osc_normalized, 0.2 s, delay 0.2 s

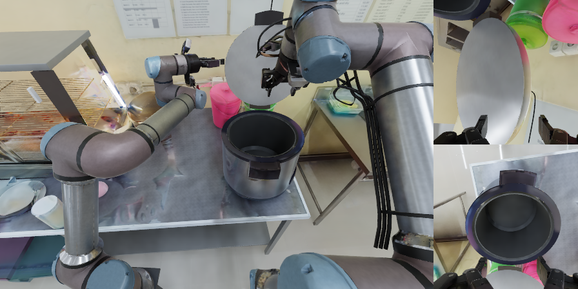R 476 -192 581, 38 -6 -92, 2 100 -6, 69. L 788 20 551, 58 -80 -14, 77 60 -23, 70. Camera -85 -9 916, 69 3 -72, 4 -100 0

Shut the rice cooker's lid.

[-0.015, 0.016, 0.025, 0.005, 0.012, -0.008, -0.60, 0.044, -0.001, 0.003, -0.008, -0.004, -0.004, -0.59]
